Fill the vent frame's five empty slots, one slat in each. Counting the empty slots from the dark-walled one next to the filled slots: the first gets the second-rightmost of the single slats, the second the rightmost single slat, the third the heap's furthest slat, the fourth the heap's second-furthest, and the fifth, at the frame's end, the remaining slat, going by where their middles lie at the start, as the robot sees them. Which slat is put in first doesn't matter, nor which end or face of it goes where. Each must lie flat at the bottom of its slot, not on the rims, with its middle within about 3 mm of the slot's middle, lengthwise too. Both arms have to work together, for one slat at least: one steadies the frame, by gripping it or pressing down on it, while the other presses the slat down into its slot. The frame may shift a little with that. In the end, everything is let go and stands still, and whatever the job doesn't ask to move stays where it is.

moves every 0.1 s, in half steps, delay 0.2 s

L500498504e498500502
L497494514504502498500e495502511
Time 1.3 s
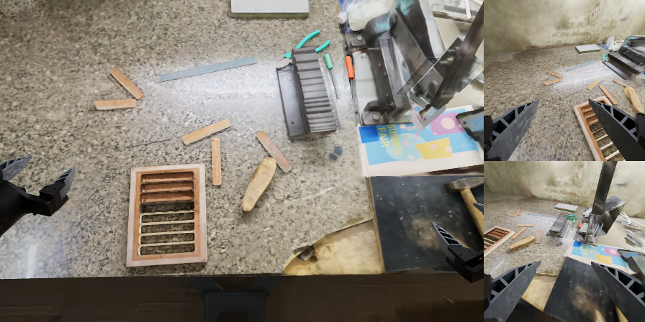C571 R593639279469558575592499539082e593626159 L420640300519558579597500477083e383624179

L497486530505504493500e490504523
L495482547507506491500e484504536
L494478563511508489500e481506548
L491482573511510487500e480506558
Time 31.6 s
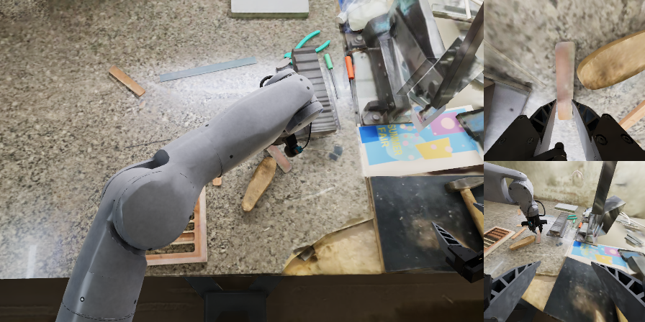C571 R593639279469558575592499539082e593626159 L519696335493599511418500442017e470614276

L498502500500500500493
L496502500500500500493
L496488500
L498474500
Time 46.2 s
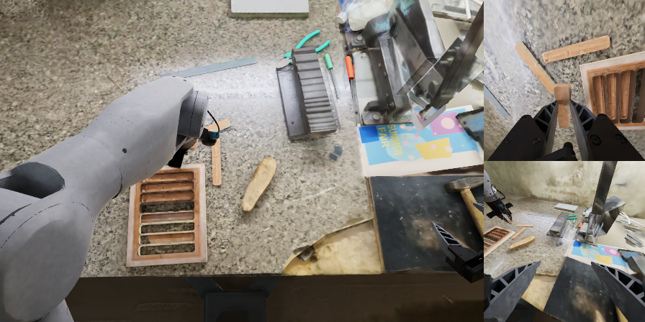C571 R593639279469558575592499539082e593626159 L469684320485598516488514402017e452574255

L501502371486482516490e503476468
L490498382488486517490e503480470
L485494397490490517490e501482474
L483492415492492517490e500486478
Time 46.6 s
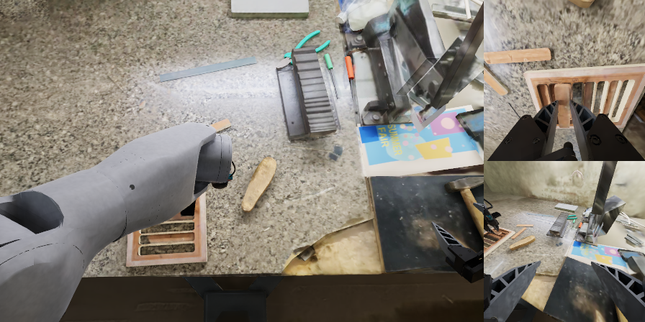C571 R593639279469558575592499539082e593626159 L469684294472596503502504400017e452569249

L486494439495494513490e500490484
L492496465499496506490e499494490
L497498486e500498496
hold
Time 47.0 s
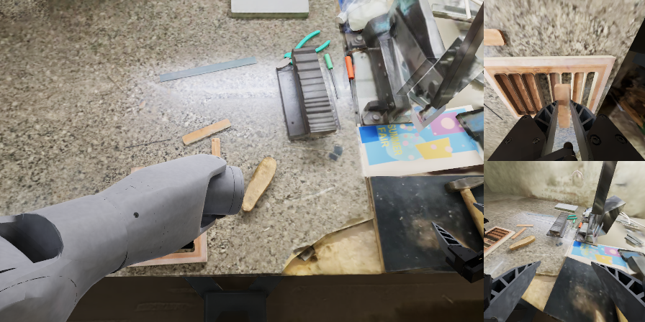C571 R593639279469558575592499539082e593626159 L466683280463593498506500400017e453567246

hold
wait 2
L500506500
L500512500
L500520498e542502494
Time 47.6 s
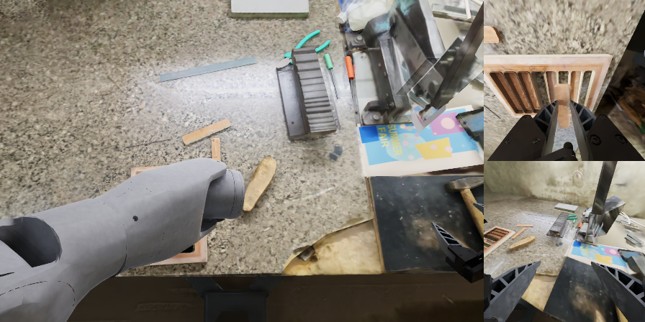C571 R593639279469558575592499539082e593626159 L466683280463593498506501400017e454566245

L498526498e553502490
L490524503
L494522501
L498514498
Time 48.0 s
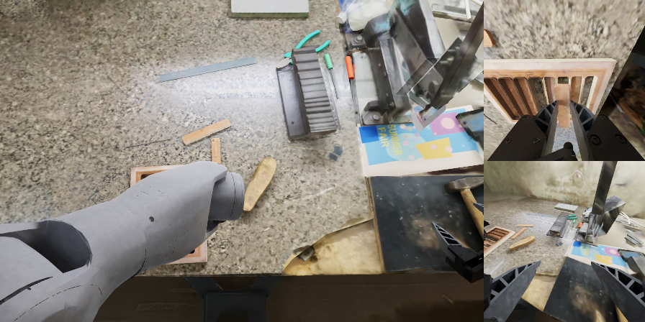C571 R593639279469558575592499539082e593626159 L466688280463593498506501400017e459567245

L498512498e518506502
L498514500e518506502
L496512500
L498508500
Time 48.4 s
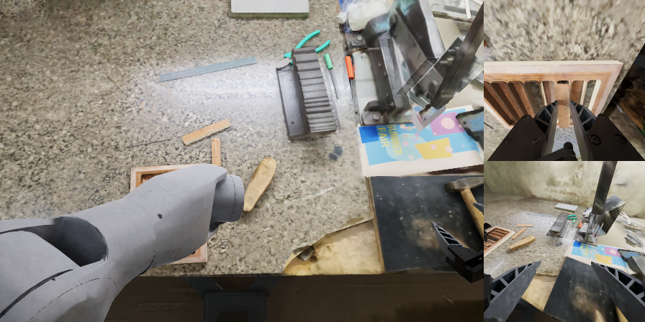C571 R593639279469558575592499539082e593626159 L466690280463593498506500400017e461568246

L498504500498500500514
L498502500498500500507
hold
hold
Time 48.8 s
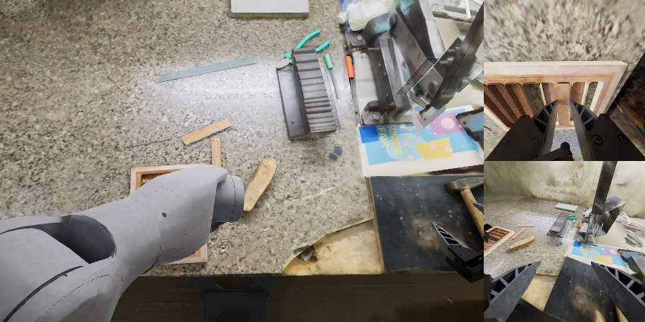C571 R593639279469558575592499539082e593626159 L466692280463593498506500400023e462569246

hold
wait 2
L500488500
L500476500
L503460510502500500511
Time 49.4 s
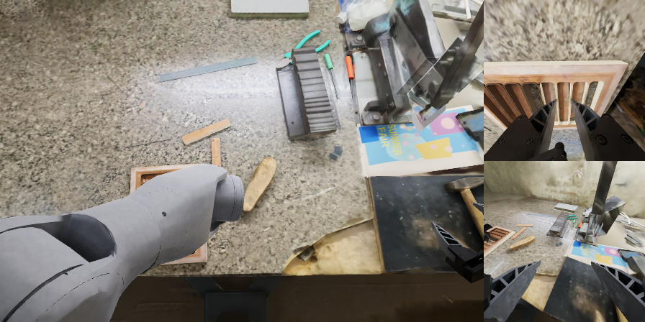C571 R593639279469558575592499539082e593626159 L466691280463593497506499400024e462568246

L506450516502500500511
L505468514502500500506
L503488506
hold
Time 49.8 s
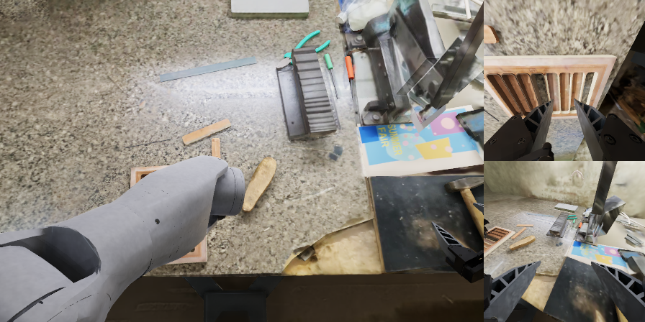C571 R593639279469558575592499539082e593626159 L466684282463593497507500400034e460566243

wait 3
L504500504e500502502
L512502519501496494500e499506512
L524506540501490490500e500514524
L530508557501482486500e502522538
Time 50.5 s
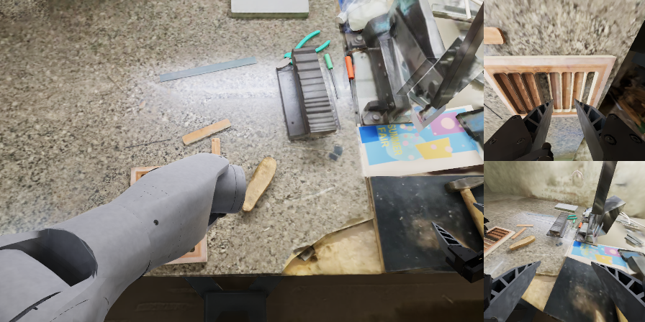C571 R593639279469558575592499539082e593626159 L467683283463593497507500400034e460566243

L534510575500480482500e503530546
L531512589500480480500e503536552
L527512602502478480500e504544556
L521512608504478481500e502548556
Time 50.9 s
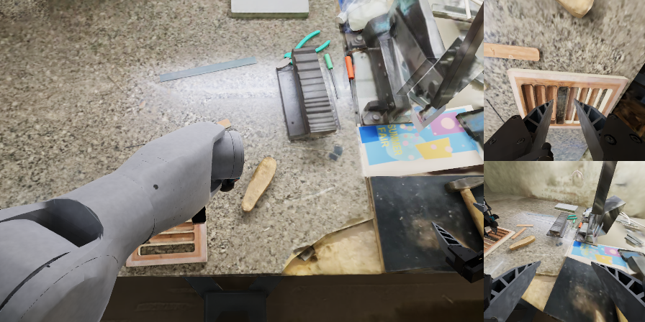C571 R593639279469558575592499539082e593626159 L474685297477597493520498402034e460572251

L515512611506480483500e502552554
L511514607506482483500e503554552
L506514602507486485500e503556546
L501512592507488487500e504554540
